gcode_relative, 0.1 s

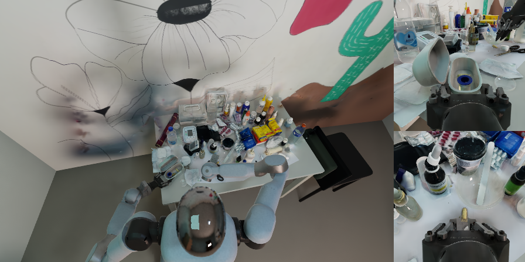R 479 -127 47, 49 -22 -84, -42 -91 0, 22. L 406 183 24, 63 -69 -37, -74 -67 0, 61. Camera -101 19 1410, 53 -1 -85, 0 -100 1

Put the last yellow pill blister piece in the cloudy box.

T1 G91 G1 X0.3 Y-1.6 Z-3.7 A0.0 B0.0 C0.0 S21.2
T2 G91 G1 X0.0 Y0.0 Z0.0 A0.0 B0.0 C0.0 S45.1
